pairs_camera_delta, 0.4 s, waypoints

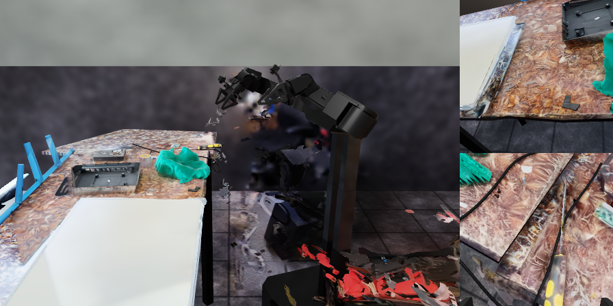R -44 -228 2075, -68 73 3, -43 -44 79, 66. L 128 -194 1635, -88 44 -16, -19 -3 98, 99. Base. Camera 709, 0 -94 -34

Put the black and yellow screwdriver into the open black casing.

R: position x=-37 y=+123 z=+82 rotation rx=+2.0 ry=+16.6 rz=-20.7 grip=-12 | L: position x=+0 y=+0 z=+0 rotation rx=+0.0 ry=+0.1 rz=+0.0
